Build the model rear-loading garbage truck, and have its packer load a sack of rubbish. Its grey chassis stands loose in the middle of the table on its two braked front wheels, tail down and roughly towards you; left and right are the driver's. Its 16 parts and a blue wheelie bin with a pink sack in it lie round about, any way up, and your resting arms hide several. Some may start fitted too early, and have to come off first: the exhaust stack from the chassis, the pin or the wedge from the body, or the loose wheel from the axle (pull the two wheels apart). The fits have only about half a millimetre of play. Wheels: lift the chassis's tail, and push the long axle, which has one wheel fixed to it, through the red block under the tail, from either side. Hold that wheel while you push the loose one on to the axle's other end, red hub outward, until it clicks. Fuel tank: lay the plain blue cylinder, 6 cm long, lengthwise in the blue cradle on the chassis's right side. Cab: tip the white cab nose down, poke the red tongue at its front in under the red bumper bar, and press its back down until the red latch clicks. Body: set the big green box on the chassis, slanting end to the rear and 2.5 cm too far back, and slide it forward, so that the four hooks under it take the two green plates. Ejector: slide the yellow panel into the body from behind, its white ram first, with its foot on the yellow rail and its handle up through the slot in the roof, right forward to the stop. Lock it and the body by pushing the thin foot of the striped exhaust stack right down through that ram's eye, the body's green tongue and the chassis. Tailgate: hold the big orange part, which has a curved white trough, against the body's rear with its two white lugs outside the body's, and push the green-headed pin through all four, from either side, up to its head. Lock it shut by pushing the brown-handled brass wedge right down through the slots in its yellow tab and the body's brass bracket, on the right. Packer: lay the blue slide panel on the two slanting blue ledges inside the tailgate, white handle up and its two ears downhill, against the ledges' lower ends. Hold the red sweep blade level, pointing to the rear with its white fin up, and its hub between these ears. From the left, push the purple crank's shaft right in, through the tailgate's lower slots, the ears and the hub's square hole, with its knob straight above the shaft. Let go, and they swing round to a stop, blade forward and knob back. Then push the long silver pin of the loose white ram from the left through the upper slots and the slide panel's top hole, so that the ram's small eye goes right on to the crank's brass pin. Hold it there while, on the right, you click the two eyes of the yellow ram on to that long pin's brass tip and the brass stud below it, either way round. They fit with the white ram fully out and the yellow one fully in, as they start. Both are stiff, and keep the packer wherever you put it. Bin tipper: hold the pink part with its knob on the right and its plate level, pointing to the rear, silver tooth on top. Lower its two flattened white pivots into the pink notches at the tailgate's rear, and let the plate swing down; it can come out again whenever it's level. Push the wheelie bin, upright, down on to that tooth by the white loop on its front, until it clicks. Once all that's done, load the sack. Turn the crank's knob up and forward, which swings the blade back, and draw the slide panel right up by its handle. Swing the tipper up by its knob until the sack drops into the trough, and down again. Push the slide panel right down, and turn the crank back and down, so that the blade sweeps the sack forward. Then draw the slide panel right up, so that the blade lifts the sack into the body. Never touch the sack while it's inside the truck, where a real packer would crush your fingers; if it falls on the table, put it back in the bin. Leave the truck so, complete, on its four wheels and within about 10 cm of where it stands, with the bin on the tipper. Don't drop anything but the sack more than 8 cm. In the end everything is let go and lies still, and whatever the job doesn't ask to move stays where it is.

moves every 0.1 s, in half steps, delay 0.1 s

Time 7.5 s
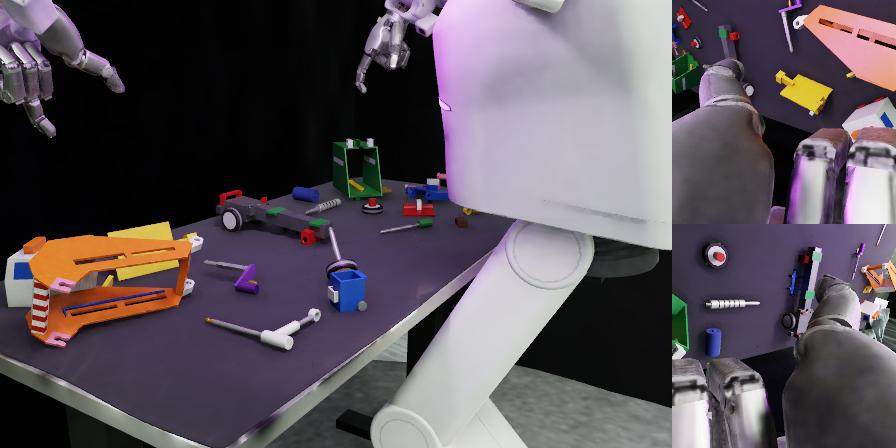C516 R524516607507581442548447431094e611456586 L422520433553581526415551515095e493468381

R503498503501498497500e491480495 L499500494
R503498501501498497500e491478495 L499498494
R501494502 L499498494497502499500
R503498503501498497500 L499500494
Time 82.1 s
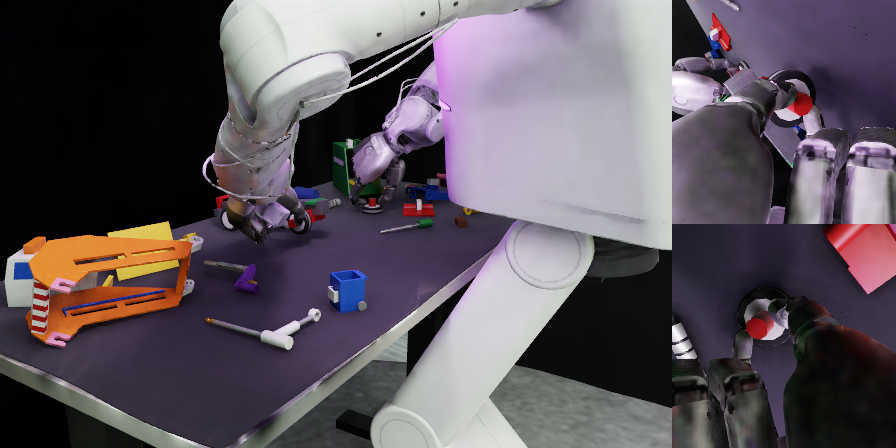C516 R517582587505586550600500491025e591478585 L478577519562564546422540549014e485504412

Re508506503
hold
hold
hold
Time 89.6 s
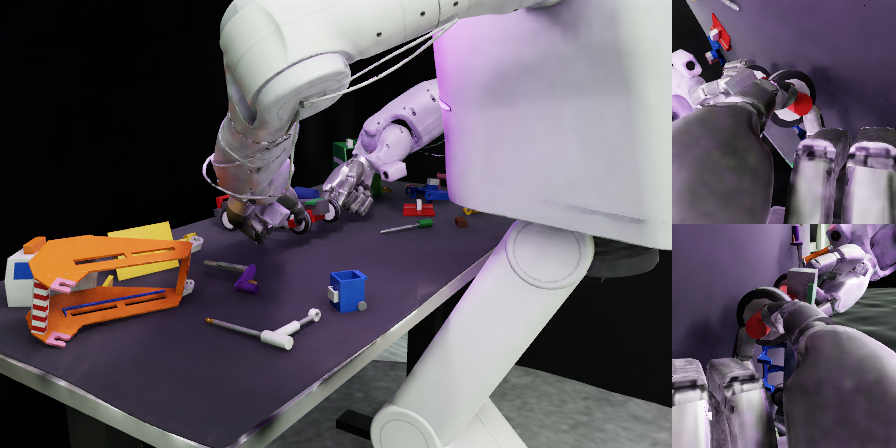C516 R496577546486531406550420466014e587502578 L478577519562564546422540549014e485504412

R498500496
R496500495
R493498494
R494498496500498500490
R494500496
R495500493
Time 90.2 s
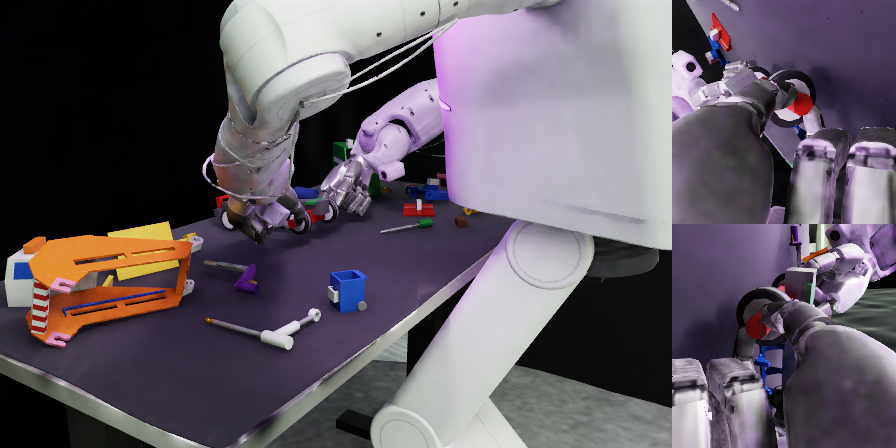C516 R495577545486531406550420466014e587502577 L478577519562564546422540549014e485504412

R498500495
R498500496
R496500495
R496500495
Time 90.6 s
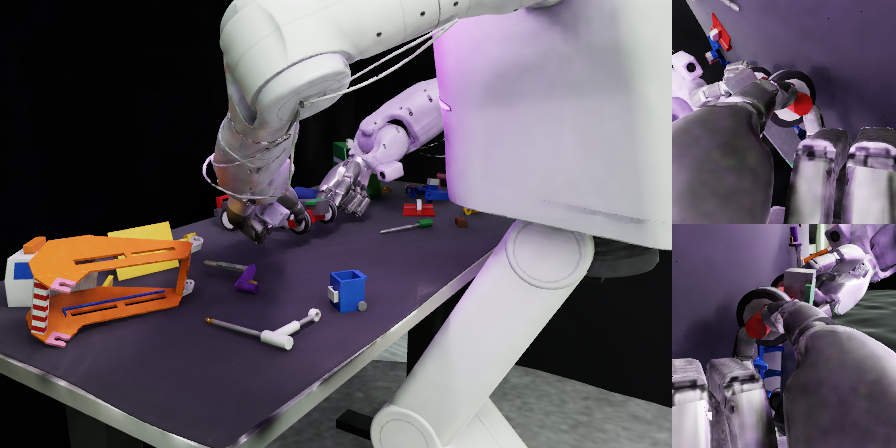C516 R494577544487531406550420466014e586502577 L478577519562564546422540549014e485504412

R496500495
R496500495
R497498497
hold
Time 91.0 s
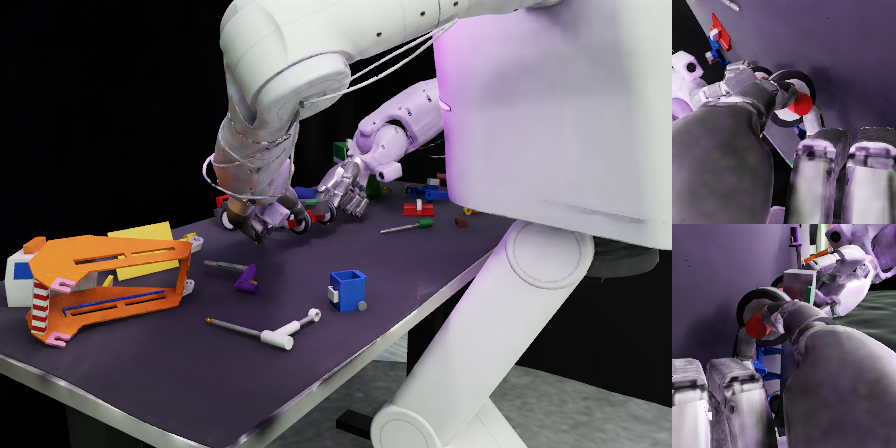C516 R494577544487531406550420466014e586502577 L478577519562564546422540549014e485504412

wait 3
R499500498
hold
R499500498
R498500495
R497500493
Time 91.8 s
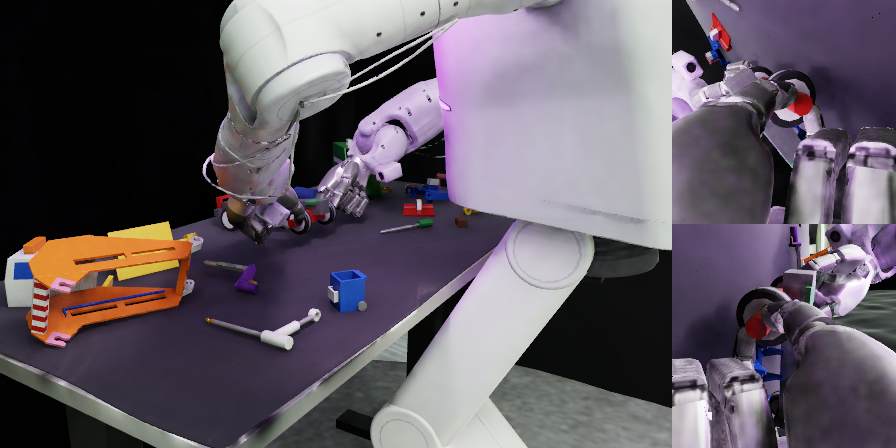C516 R494577543487531406550420466014e585502577 L478577519562564546422540549014e485504412

R495500493
R498500496
R498500495
R497500493
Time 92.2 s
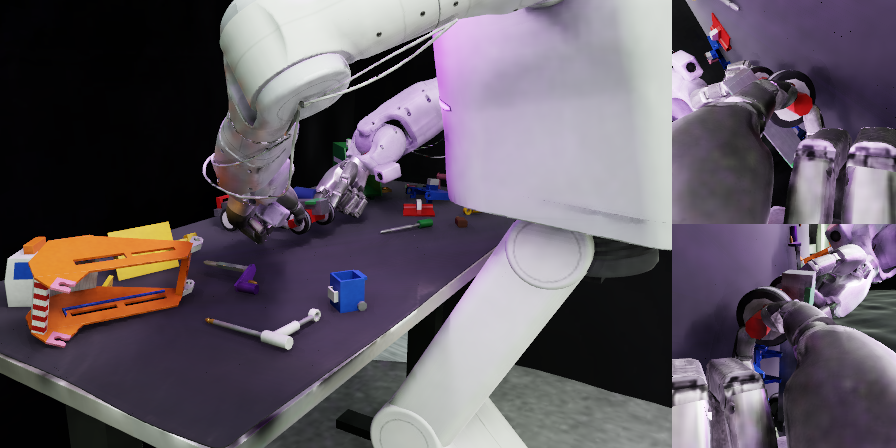C516 R493577542487531406550420466014e585502576 L478577519562564546422540549014e485504412

R496500491
R496500491
R498500495
R498498496
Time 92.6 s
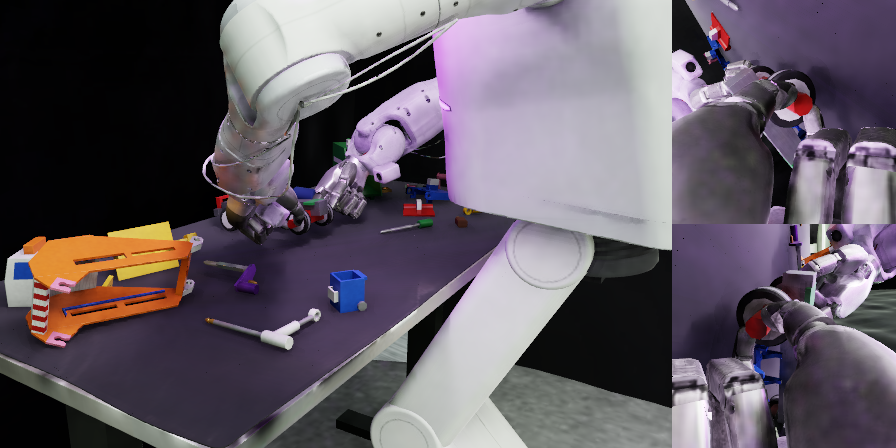C516 R493577542487532406549420466014e585502576 L478577519561565546422540548014e485504412

R500500500
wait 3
R502500499
R504500498
R500500496
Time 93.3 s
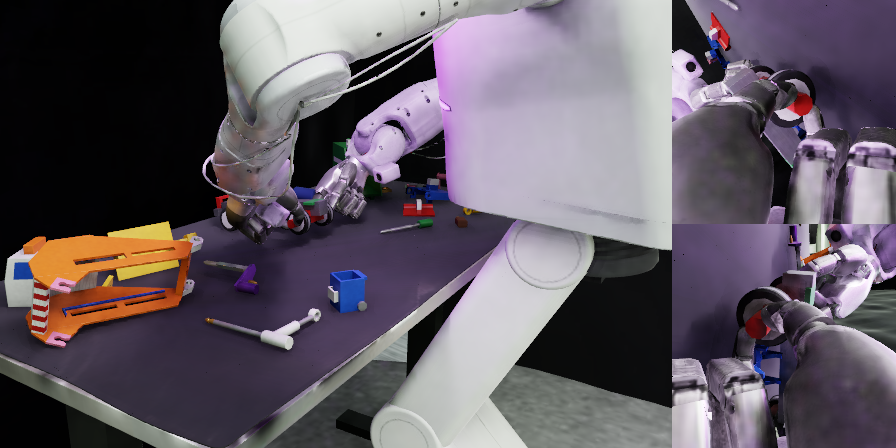C516 R493577542486531406550420466014e585503576 L478577519561564546422540548014e485504412

R498500495
R498500496
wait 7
R502500499
R503500503
R503500503
hold
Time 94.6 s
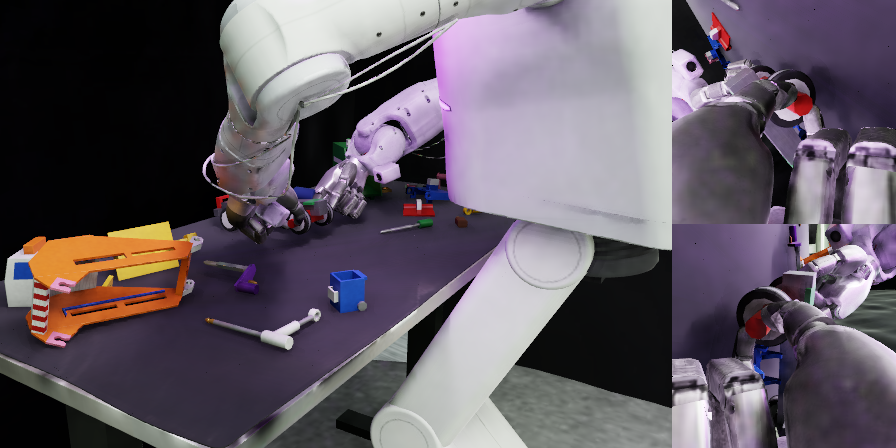C516 R493577541486531406550420466014e585503576 L478577519562564546422540549014e485504412

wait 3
R502500499502500499519
R502500499502500499519
R500500500500500500513
hold
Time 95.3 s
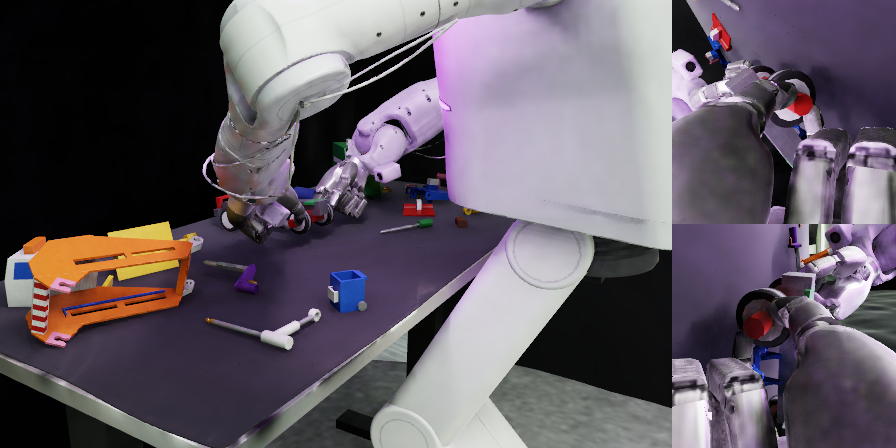C516 R493577542486532406550420466027e585502577 L478577519562564546422540549014e485504412

hold
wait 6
R501498508
R502496514
R503496516
